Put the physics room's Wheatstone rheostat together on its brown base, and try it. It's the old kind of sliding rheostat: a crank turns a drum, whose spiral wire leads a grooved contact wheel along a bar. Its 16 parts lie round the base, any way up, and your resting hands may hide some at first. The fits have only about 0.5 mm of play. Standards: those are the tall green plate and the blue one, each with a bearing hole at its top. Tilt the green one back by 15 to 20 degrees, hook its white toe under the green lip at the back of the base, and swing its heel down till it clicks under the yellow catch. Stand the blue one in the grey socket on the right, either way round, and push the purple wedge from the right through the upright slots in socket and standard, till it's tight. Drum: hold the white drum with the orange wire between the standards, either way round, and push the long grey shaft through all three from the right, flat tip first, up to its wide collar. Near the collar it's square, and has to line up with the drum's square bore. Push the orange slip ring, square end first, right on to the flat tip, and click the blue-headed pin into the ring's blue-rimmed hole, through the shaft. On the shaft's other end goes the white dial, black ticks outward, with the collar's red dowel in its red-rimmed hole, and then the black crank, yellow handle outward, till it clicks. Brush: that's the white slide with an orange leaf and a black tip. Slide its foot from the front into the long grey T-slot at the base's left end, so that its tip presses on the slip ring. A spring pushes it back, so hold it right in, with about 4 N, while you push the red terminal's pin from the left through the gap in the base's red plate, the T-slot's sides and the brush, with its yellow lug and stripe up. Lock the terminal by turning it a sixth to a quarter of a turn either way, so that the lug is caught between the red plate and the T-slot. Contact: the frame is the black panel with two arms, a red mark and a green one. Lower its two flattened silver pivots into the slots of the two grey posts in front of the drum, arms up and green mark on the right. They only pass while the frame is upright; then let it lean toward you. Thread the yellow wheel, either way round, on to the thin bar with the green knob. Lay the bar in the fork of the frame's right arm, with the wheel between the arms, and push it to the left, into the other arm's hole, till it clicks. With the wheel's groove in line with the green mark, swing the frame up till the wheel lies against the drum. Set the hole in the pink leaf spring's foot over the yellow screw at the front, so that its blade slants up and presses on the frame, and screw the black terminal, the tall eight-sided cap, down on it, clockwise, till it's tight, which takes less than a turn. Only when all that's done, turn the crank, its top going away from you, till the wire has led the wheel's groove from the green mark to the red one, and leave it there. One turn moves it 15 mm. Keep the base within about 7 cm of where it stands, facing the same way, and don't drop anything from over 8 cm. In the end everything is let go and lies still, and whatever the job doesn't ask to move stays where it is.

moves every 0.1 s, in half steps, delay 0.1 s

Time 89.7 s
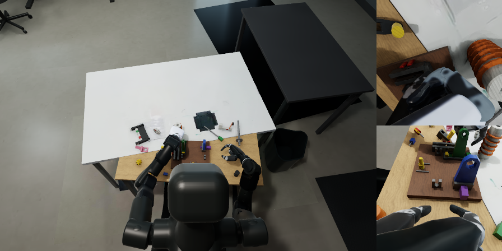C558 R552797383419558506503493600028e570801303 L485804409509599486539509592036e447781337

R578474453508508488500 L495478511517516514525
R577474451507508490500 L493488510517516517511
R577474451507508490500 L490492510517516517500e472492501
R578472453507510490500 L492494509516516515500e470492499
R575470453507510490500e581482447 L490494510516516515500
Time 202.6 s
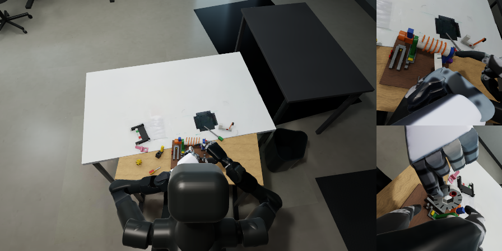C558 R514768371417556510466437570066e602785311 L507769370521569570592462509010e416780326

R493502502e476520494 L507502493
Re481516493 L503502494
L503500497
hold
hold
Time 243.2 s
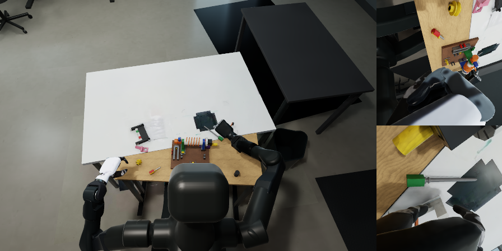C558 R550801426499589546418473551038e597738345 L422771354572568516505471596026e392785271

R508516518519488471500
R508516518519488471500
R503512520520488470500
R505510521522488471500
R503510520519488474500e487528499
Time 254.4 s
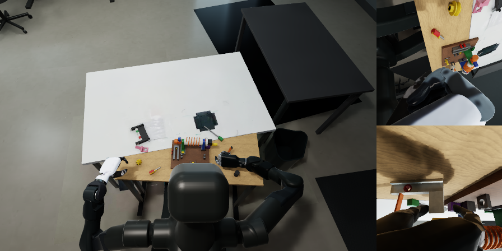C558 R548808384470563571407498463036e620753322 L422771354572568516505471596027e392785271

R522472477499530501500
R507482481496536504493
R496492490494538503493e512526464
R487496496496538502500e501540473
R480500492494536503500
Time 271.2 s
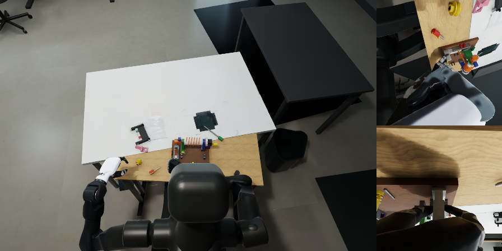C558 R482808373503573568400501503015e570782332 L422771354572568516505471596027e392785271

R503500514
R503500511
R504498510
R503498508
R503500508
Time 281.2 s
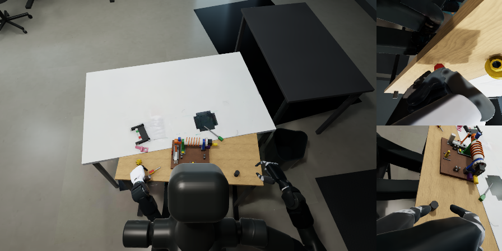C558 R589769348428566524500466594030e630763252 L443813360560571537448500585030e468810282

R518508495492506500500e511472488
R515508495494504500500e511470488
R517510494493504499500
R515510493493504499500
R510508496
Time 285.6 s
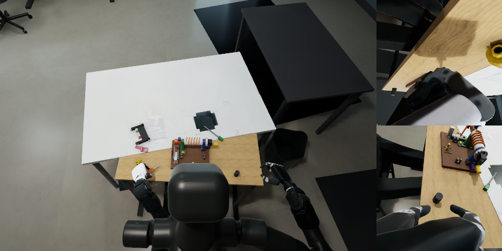C558 R594771347430567523505472596030e632757249 L446808362560571538447500585019e474808288

L501496501
hold
hold
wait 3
R472492509501490499500 L507492501507510498490
R445484520503478497500 L517482502514520497490
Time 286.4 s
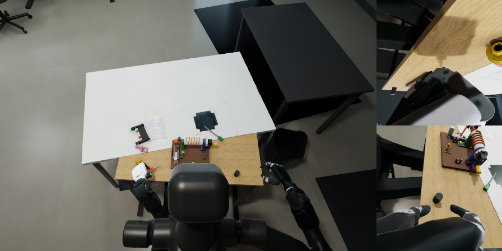C558 R593771347430567523504472596030e633756251 L447807363561570538448499585019e474808288

R444478521506478497500 L514484502514518497490
R444472527507476496500 L506488500513516498490
R436474527506474497500e522472573 L510486501516520498490e444516469
R431472529507472496500e522470579 L508486500514520500490e437516468
R434468528507472493500 L506490497511520500490
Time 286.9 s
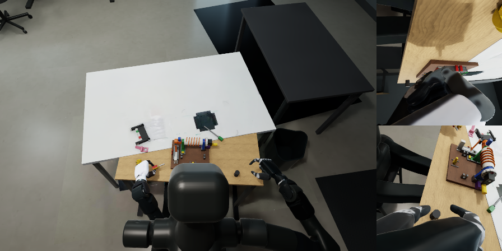C558 R580769351427568510486471595030e636755263 L453802364570562535464489593019e468809285

R430464530508470494500 L507488498514520497490
R431464531510472496500 L510488501514518497490
R430462533511472497500 L510490501513518495490e449506479
R429462534510472496500e491492599 L513488501513520495490e442504480
R432464534508472497500e488488596 L511490500511520497490
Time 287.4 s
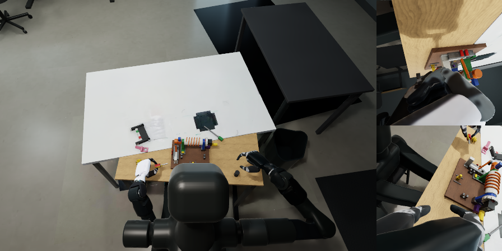C558 R564764356429570495464469588030e636753282 L458797365578554530480477595019e458811281

R432462534511472497500 L510490501510520496490
R427462533510470498500 L514486502510522493490
R427464530510472498500 L513484504510520493490
R426462532510472498500 L513482507511520491490e446496498
R422464530510470498500 L516480507512522490490e443494501
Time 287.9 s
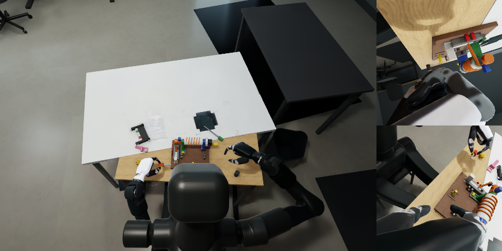C558 R549759362434573482444468577030e631753302 L462793365586546519495469595019e449811280

R424466530508472497500 L513486504510522493490
R424466530508472497500e450482590 L513486507507520493490
R423464529510470498500e444478590 L517478508508522488490
R427466527508472497500 L519476509508522488490
R424466527507472498500 L519476509508520488490e468492522
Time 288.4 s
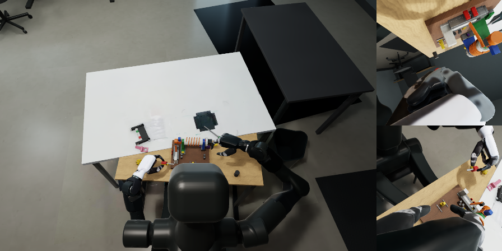C558 R533754368441575471428467561030e620751322 L467788366593537505510461592019e441810282

R421466527507470498500 L520474511507522487490e468490525
R423468526506472497500 L520476508505522489490
R421468525506472497500 L520476511504520487490
R419468525506470497500 L526472511502522483490
R423470523506472497500 L523474511502520483490
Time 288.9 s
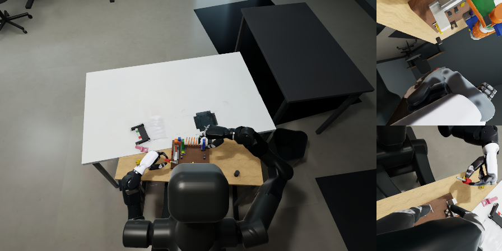C558 R518749374451578462415467542030e605747338 L473782367596526490521455586019e437808289

R423478515504476498500 L529468511501524482490e483486539
R422488509504476498500 L536462512498528476490e481484546
R439506494504482498500 L539458515495528476490
R456518486501490499500 L539456517494526475490
R478516488 L543452516488526472490
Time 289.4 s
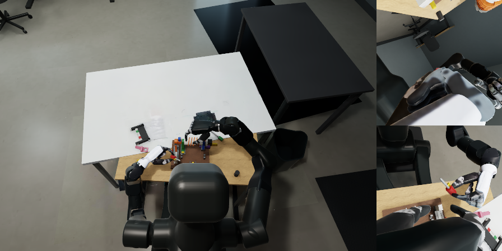C558 R503748376459580456409467525030e589744348 L481774369595508469531451581019e436805298

R491508495 L546454516484524471490
R497504500e494512500 L547452514481522471490
L546454513480518472490e522488535
R499504499 L533468509487512482490e510492521
L526476508488508486490
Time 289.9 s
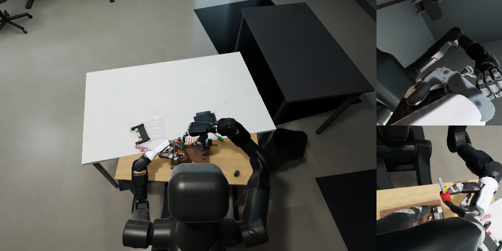C558 R501749375460580455408468524030e587745348 L492764371586482452536455582019e441803308

L521476509484506485490
L523476508484506485490
L520480505488504486490
L513486504493502490490
L511490503493502493490
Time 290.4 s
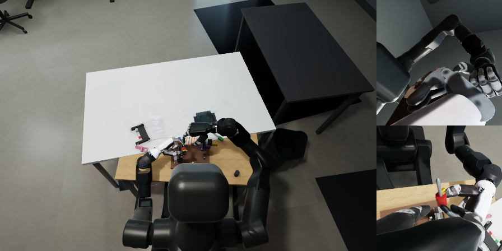C558 R501750375460580455408468524030e587745348 L495759373582469451535459584019e445802310

L510488504491502492490
L511486503491502492490
L511486503491502492490
L511486503491502492490
L509490503493502493490
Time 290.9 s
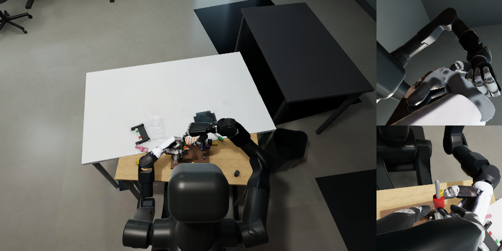C558 R501750375460580455408468524030e587746348 L497757373580463453534463586019e447802311

L504494501e493498502
L501496501e489498500
hold
L497500503
hold
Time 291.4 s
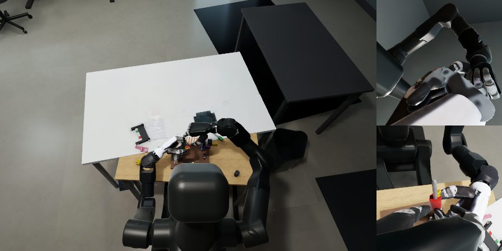C558 R501750375460580455408468524030e587746348 L499756373578460452534464587019e448802311

hold
hold
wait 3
R499506499
R497510494
R496514493
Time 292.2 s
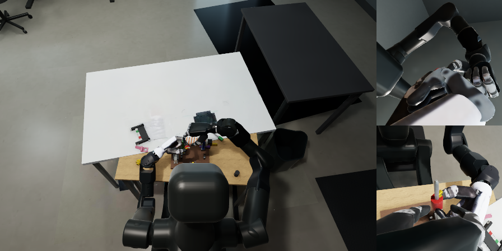C558 R501750375461580456408468524030e587746348 L499756373578459453534464587019e448802311

R494516492500500503500
R497510494
R497510494
R497512494
R497510497
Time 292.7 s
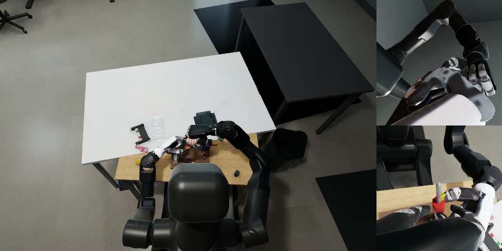C558 R501753374460580456408468524030e588748347 L499756373578459453534464587019e448802311

R497510494
R497510494499500501500
R496508496
R499506499499500501467
R499502501499500501467
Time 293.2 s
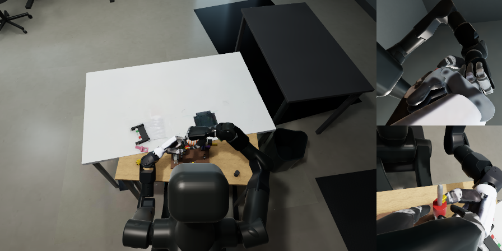C558 R500754373459580455409467524025e588750346 L499756373578459453534464587019e448802311

R500500500500500500486
R499500499500498500486
R499500499501498501486
hold
hold
hold
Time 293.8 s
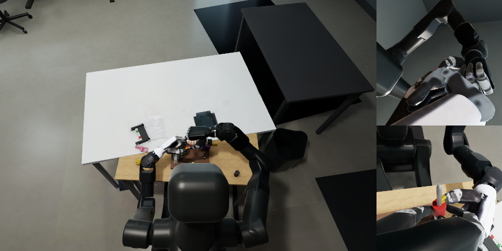C558 R500754373459580455409467524019e588750346 L499756374578459453534464587019e447802311

hold
L500500500500500500526
L500500500500500500526
L500500500500500500516
L500500500500500500505
hold
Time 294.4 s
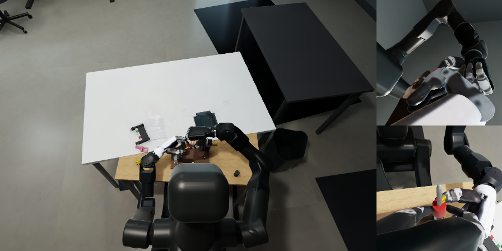C558 R500755373459580455409466523019e588750346 L499756374578459453534464587033e447802311

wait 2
L493504504
L486508506
L483510509
L483508509
L486506509
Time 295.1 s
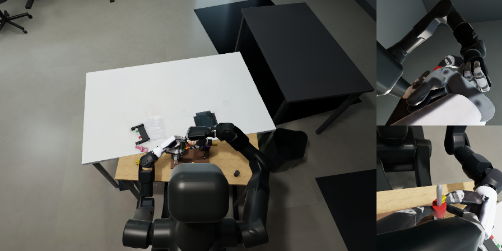C558 R500755373459580455409466523019e588751346 L497757375578458453533465587033e446802311

L487506507
L486506506
L486506506
L490502504
L496500502e486496503
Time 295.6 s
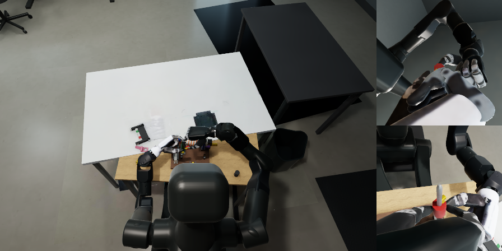C558 R500755373459580455409466523019e588751346 L494759377578458453533465587033e445801312

Le487498502
hold
hold
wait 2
L480508503502498504500
L461514507502494510500
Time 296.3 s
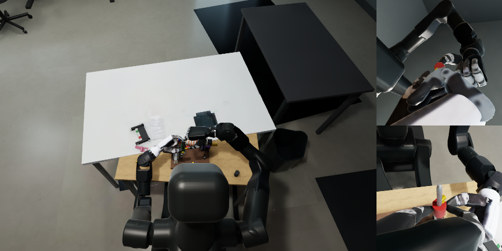C558 R500755373459580455409466523019e588751346 L494759376578459453534464587033e442801312

L439516497502488521500
L426516485505484530500
L446514484503488523500
L446516482503486525500
L439516477502482532500
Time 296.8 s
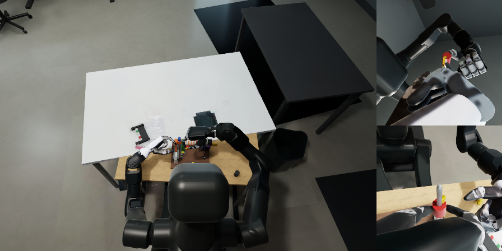C558 R500755373459580455409466523019e588751346 L481761375588475460531466589034e429799308

L454512481502488524500e436488469
L446514482502486524500e428484465
L436516478502482530500
L451514481502486524500
L446514482502486527500
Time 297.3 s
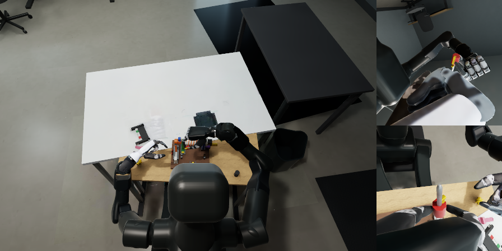C558 R500755373459580455409466523019e588751346 L469762371595494470527469591034e417797301

L439516477502482530500
L451512481502486524500
L447514480501486525500e440470459
L437514479502482530500e431462451
L451514481502488524500
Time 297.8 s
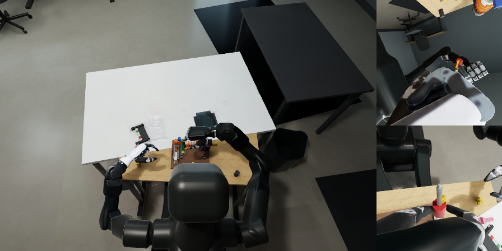C558 R500755373459580455409466523019e588751346 L458764367597513481522471593034e405792294

L446514482501486525500
L437514476504482531500
L451512481502486524500
L449514479499486524500
L439516477502482530500
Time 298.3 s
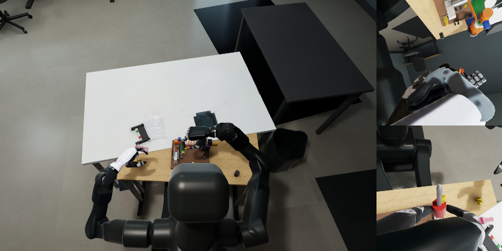C558 R500755373459580455409466523019e588751346 L446766363594533493517472594034e394785284

L451512481502486524500
L450512480501486523500
L446512479501484525500
L451512481501486523500
L459512483500488520500
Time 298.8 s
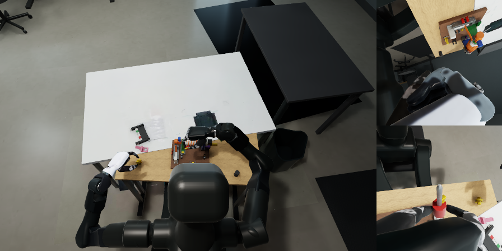C558 R500755373459580455409466523019e588751346 L434768359586551505511472595034e389780275

L463512484502490518500
L466510484502490516500
L471508487499492513500
L481506491499494510500
L484506493500496508500
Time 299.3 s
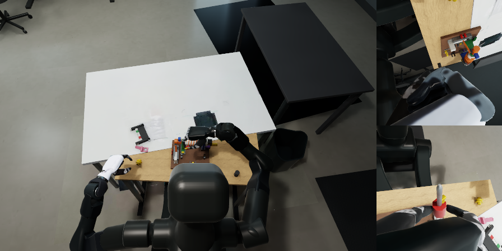C558 R500755373459580455409466523019e588751346 L427770356579561512507472596034e386777269

L486506492500496508500e507510493
L483504492500494508500e510512493
L487502493502496507500
L487504493502496507500
L490506493
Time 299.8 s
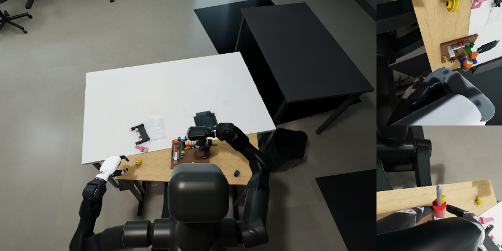C558 R500755373459580455409466523019e588751346 L423770355574566516505471596034e386777267

L496504496e508512500
L498504496e509512503
hold
hold
hold
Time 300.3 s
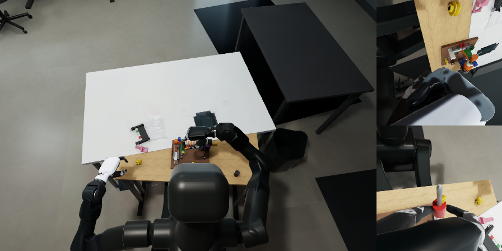C558 R500755373459580455409466523019e587751346 L422771354573567516505471596034e387779267

hold
R501506528492514506490 L527500515501504484500
R500512555485526510490 L552498530502506472500
R503516547486520506490 L546496527504506476500
R501514542485520507490 L547492531505506474500e544548547
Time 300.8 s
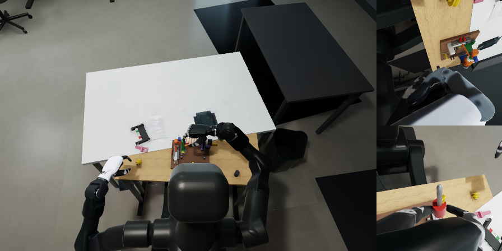C558 R500756378453576455412465533019e587752346 L427771356579560514505471595034e390782270

R498510551485524510490 L556492537505506466500e556556554
R498510542489518509490 L549494530504506470500
R499512533489514506490 L553494531504508470500
R498508534490516507490 L560494535503508467500
R498506526493512504490 L549492530504506473500e558540541
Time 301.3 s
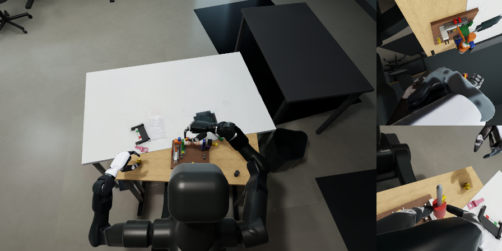C558 R500758388441568456421464549019e585755345 L438770363590542511503467594034e400791279

R500506511496506502490 L553494528504506470500e566542541
Re491510497 L560494535505506466500
Re493510499 L550496528504506473500
L553494528502508472500
L560492535503508467500
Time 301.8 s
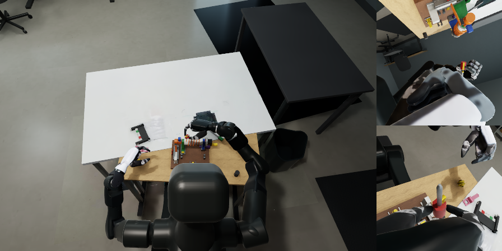C558 R500758390438566457424463553019e584757345 L450770370598520507500465594034e414800287

L549494530504506473500e569526532
L556494528504508470500e577524532
L562492534505508466500
L549496527502506472500
L554494527502508472500
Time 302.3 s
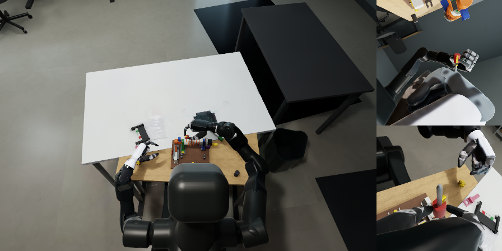C558 R500759390438566457424463554019e584757345 L463769377600495502497463593034e430805294

L562494534503508467500
L547494529501506473500
L557494527501508470500
L563492532505508466500
L547496529502506472500
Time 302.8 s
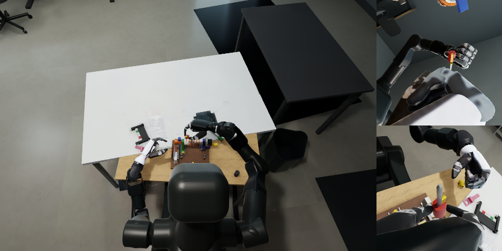C558 R500759390438566457424463554019e584757345 L473769383597476497493461592034e442807298

L556494528502508472500
L556492531504508470500
L549494530501508473500
L547490520501506479500
L539488515501504484500
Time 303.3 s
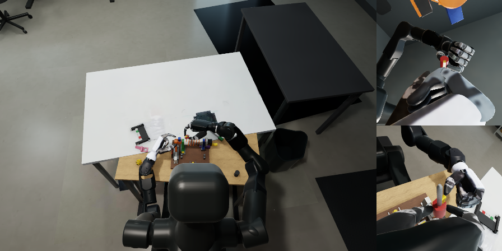C558 R500759390438566457424463554019e584757345 L484768390590456491490461592034e455806303

L536488512500504486500
L530490509501504487500
L521490507501502490500
L516490504
L514490502
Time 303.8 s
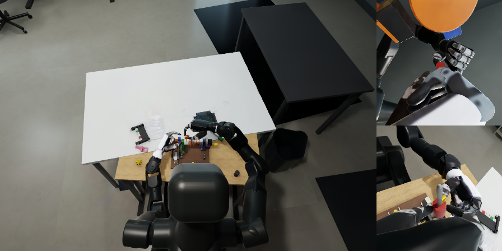C558 R500759390438566457424463554019e584757345 L491766392585449489489462592034e461805305

L516490501e496500502
L516490501e493500502
L514492500
Re493508499 L504496501
Re493508499
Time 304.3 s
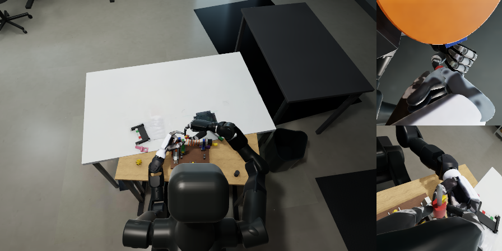C558 R500759390438566457424463554019e584757345 L495764391585448488489461591034e462805305

hold
hold
hold
hold
L506494500
L511490497
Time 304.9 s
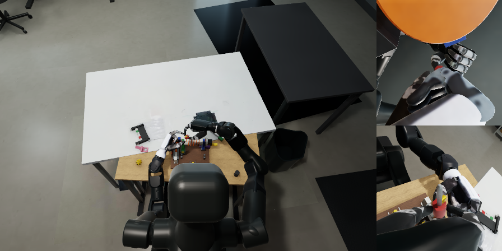C558 R500759390438566457424463554019e583758345 L495764392585448489489462592034e462805305

L515486495
L517486497503500500500
L518486498
L517486497e497500500
L511488497501498499464e493502499
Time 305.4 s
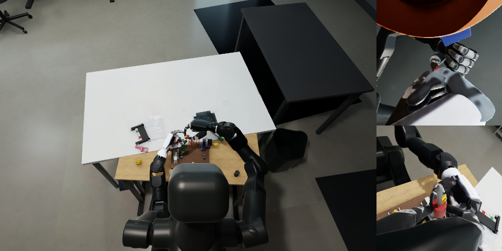C558 R500759390438566457424463554019e583758345 L497761391585448489488461591034e463805305

L506496497500500500464
L499500499500500500487
L497500500500500500487
L497500500500500500487
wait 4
R500500500500498500526
R500500500500498500526
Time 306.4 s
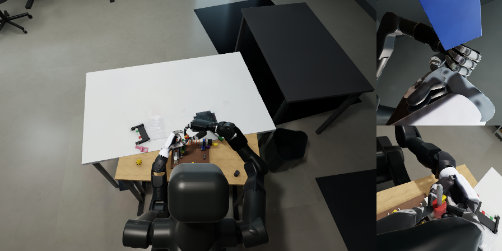C558 R499759390438566457424463554020e583758345 L500760391584448488488461591019e463805305

R500500500500500500516
R500496500501500501505
hold
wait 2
R504494504
R510488507
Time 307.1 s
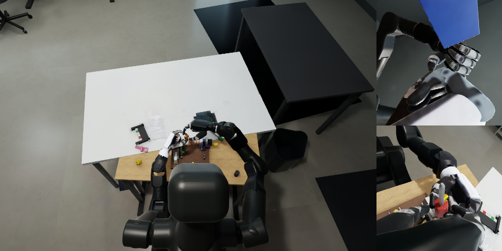C558 R500759390438566457424464553034e583758345 L499760391584448488488461591019e462805305

R513484510
R516480512
R517480514
R516480512
R512486508
